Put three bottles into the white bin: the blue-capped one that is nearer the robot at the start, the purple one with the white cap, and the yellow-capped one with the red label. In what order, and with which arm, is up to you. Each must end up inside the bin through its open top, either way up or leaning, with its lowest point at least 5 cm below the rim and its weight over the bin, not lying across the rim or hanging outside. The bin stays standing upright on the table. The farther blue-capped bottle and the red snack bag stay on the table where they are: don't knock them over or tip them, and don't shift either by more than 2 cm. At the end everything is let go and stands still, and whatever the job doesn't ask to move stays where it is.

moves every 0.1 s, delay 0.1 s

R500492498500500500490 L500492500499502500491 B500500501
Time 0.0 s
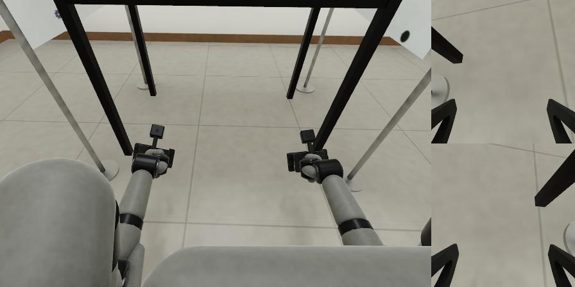C546 R584656387512565575598482500089e574602269 L444652389486564575597524498089e454601271

R501482497500500499490 L497483500498504500490
R500473496500500499495 L496473501498506500494
R501471493 L495471500498506501500
R502463490 L495459501498506501500
R504455489e502502493 L495449503498507501500
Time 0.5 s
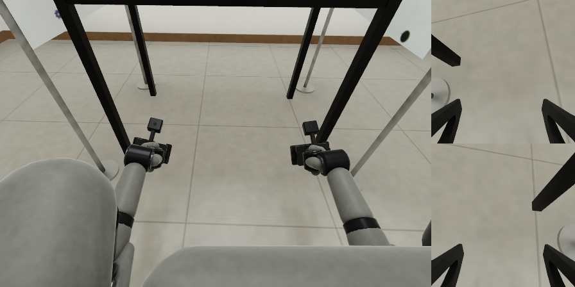C546 R583644385511566574598482500079e575603268 L445643387492568573597522490079e449599270

R504449491499501498500e501501498 L494442505498507501500
R501450492 L493443504498507502500
R499449494 L494444503497508502500
R501444496 L493445502497508501500
R501444497 L493443503498508502500
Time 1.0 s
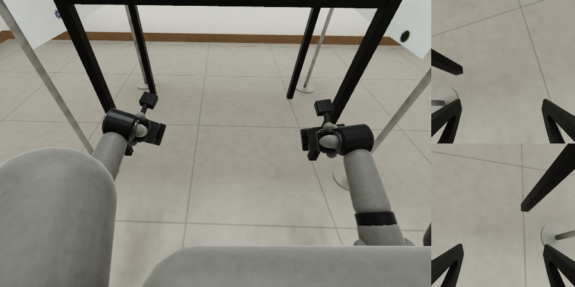C546 R584619380514567573598481499079e577601268 L445619387503573569595519475079e437590274

R500446497500499499500 L494443502497509502500
R501446498 L495444501497509502500
R503444499 L493442502497509503500
R503447499501500499500 L494445502497509503500
R506450499501502497500 L493448501497509503500
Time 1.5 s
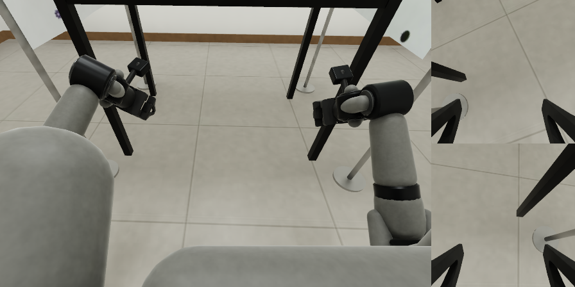C546 R583593379512568573598482501079e582594277 L444594387514577562589517459079e426573280

R509454500503500498500 L493454500496510503500
R505469498499502499500 L493469500497506502500
R505465499501501499500 L493462501498505502500
R502474498498502499500 L495471500498503502500
R503468498500500499500 L494462501498506503500e491443499
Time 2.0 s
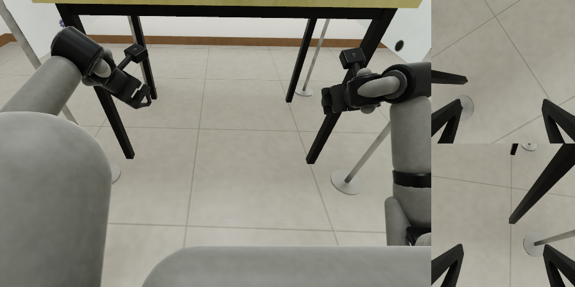C546 R584587375515565574598480498079e585592276 L443590384521582554582515445079e417562280

R502476498498502500500 L495471501499505502500e494452498
R504469498500501500500 L491460501498505503500
R503477497498502500500 L492470501499503502500
R504468497 L493461502499506503500
R505460498501500499500 L494453501497509503500
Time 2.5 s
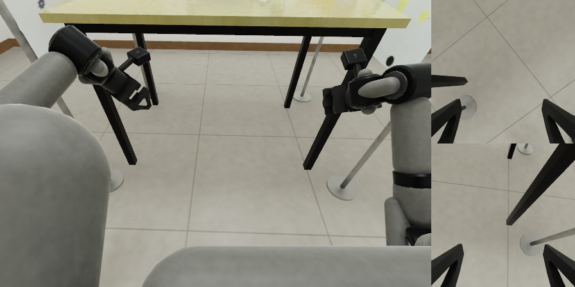C545 R588583379514566574598480499079e589588280 L446587385524584548577514438079e419551280

R504468498499502499500 L492464500498505503500
R506465498500501499500 L491455504500505504500
R503474497498502499500 L492471501499504503500
R505467498500501499500 L493465500498506503500
R503476498498502499500 L493471501499504503500
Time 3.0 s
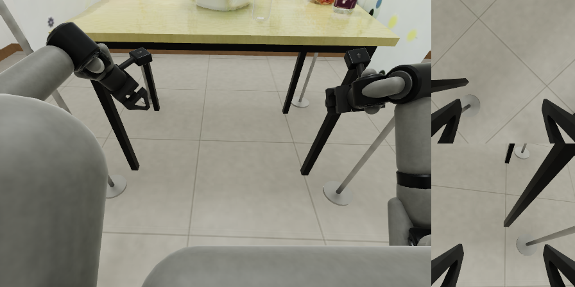C546 R588586377515566574598480497079e587591278 L444590385528587540567512427079e415548282

R504468497498503500500 L492463500498506504500
R507460497501500499500 L493454500497509504500
R505468497498502500500 L493461501499506503500
R506466498500501499500 L491456503500506504500
R503474497498503499500 L493472500499504503500
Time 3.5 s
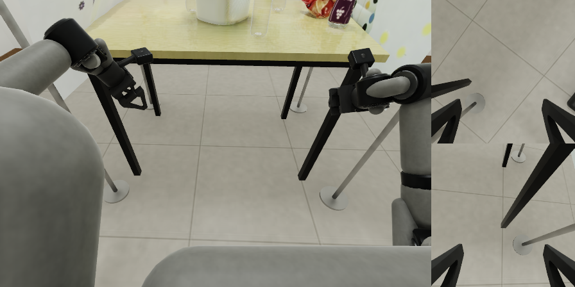C546 R592586376516566574598480497079e590591277 L446590383529590533558511419079e418544282

R505468498500501499500 L493466500498506504500
R503476497498502500500 L494472501499505503500
R504468498500501500500 L494463501498506503500
R504476497498503499500 L494471501499504503500
R506468497498503499500 L496463501499507504500
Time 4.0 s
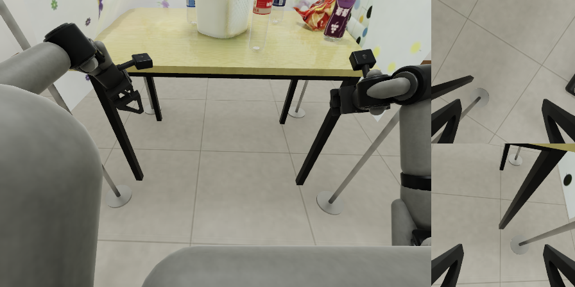C546 R591587376517566573598480495079e587592277 L441593383528592526549510414079e416543283

R507461497501500500500 L497456500497510504500
R505468497498502500500 L496463501498506503500
R507466497500501498500 L495458503500506504500
R502474497498502499500 L496471501500505503500
R505468498500502499500 L496466500499507504500
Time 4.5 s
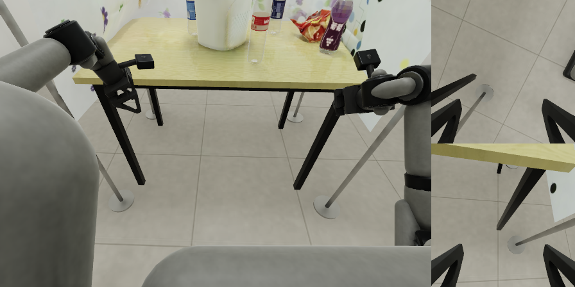C545 R598581376518566573598480494079e593586277 L446587383526594520538508408079e422536285

R503476497498503500500 L497473501499505503500
R505469497500501500500 L496465500498506503500
R504477497498502500500 L496472501499505503500
R505468497 L495464501499507504500
R506460497501500499500 L496456500498509505500
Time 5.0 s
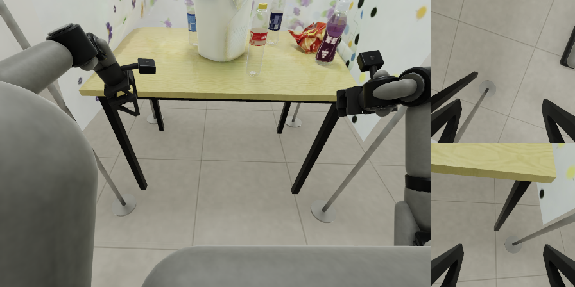C545 R596585375519566573598480493079e590590276 L442593381524596514528507404079e419539284

R505468497499502499500 L496464500499506504500
R505466498500501499500 L496459503501506504500
R502475497498502499500 L496473500500505503500e502461501
R505468497500501499500 L495468499499506504500e503457502
R503477497498502500500 L496471501500504503500
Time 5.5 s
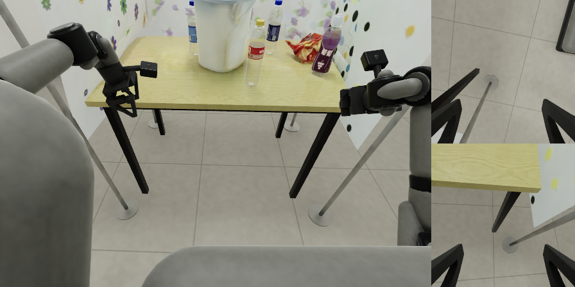C546 R599587367520566573598480491079e592592268 L443596373520598508515505401079e422539279

R504468497498502500500 L495457504501506503500
R507460497501500499500 L495453502500509505500
R504468497499502500500 L495464502500506504500
R505466498500501499500 L496460502500506504500
R501475498498502499500 L496473500500504503500e503460502
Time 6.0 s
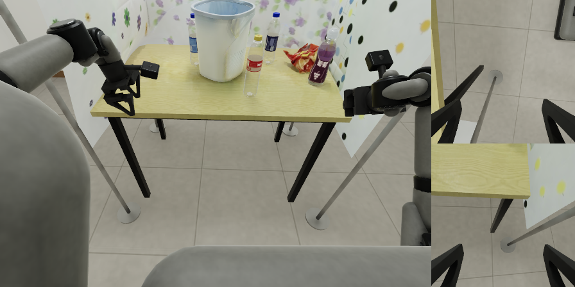C546 R600583372521566573598480490079e591588273 L441591379517598506503505400079e421534286

R504468497500501499500 L495467499499505504500e503456502
R503475497498502500500 L496470502501504502500
R504469497500501500500 L496457505502505503500
R502477497498502499500 L495470502501504503500
R503469497498502499500 L495464502500505504500
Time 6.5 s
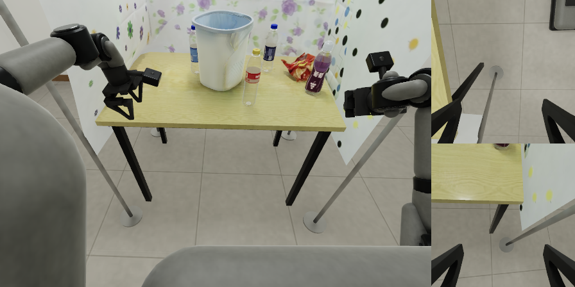C546 R601586372521566572597480490079e592591274 L441596378513599503495503400079e423535286

R504460498501500499500 L495456500500507505500e504454502
R504468497499502500500 L495465500500505504500e503457502
R504466498500501499500 L496457504502505503500
R501474498498502500500 L495470503501503502500
R502468498500500500500 L495464502501505503500
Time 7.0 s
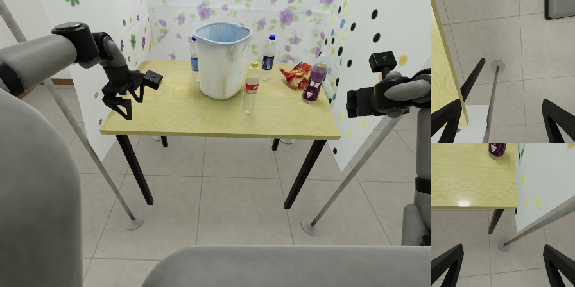C546 R601586370522566572597480488079e590592271 L439596376508600500485501401079e422533285

R502475497498502499500 L495472501501503503500
R502468497 L495465500501505504500e503459501
R497483489498497504500 L495473500500507504500e504467502
R494498482499493508500 L496479502501507504500
R494512478499491508500 L496486504502505504500
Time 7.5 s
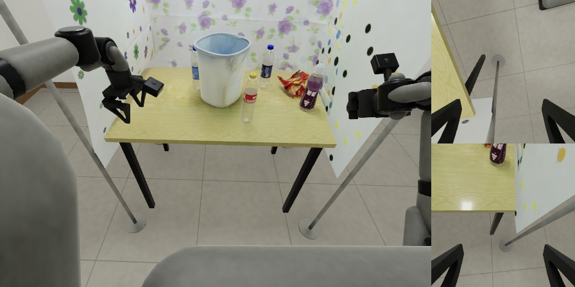C547 R603589364518567572598484491079e593594265 L441600371504600498476499403079e426534282

R494516481499492507500e509507476 L496492503501504503500
R495512485499493505500e507506483 L497494502501504502500
R496507488499495504500e508504486 L496494502501503502500
R498505491500497502500e508502490 L495494501
R497503494500497502500 L495494501501501502500e504489500
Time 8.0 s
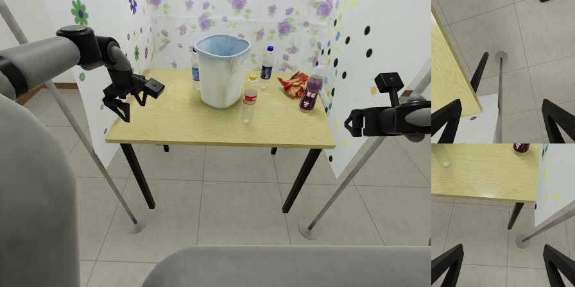C546 R599595361502569572600495501079e594595259 L440599377501600499468500405079e424532289

R497503494500497502500e508500492 L495493502501502502500e505488500
R497503494500497502500 L497491504502502502500
R498504493500497502500 L499491503502502502500
R497503493500496503500e510499490 L498497500501502502500
R498502495500497502500e510498493 L498498500
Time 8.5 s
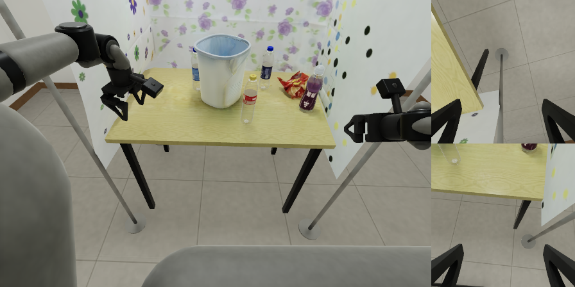C546 R598597358496569572600500506079e596595255 L439598378499600500467499406079e425530289

R499501497e507499498 L497498499
Re504501500 L497498499
Re504501501 L498499499
Re504501502
Re504501502
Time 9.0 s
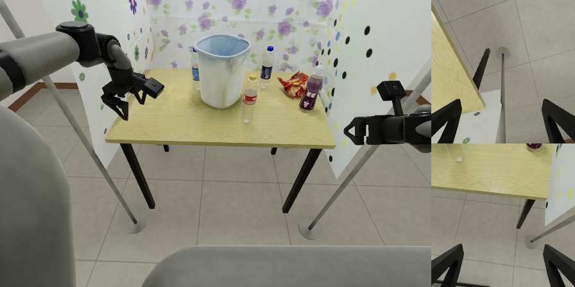C546 R597598357493569572600501508079e598594253 L439598378498600501465500406079e425530289

Re504501502
Re504501502
Re504501503
R500498500e503501503
Re503501503
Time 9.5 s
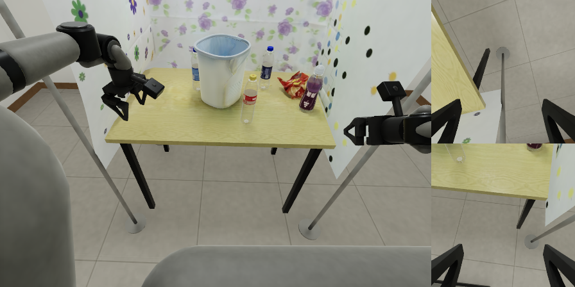C546 R597598357493569572600501508079e598594253 L439598378498600501465500406079e425530289

Re503501503
Re503501503 L500498500
Re503501503 L500498500
Re503501503
R500498500e503501503
Re503501503
R500498500e503501503
Re503501503
Re503501503
Re503501503
Re503501503
Re503501503
Re503501503
Re503501503
Re503501503
B505501499
B510502498
B514503497
B518503497
B519504497
B519504496
B519504496
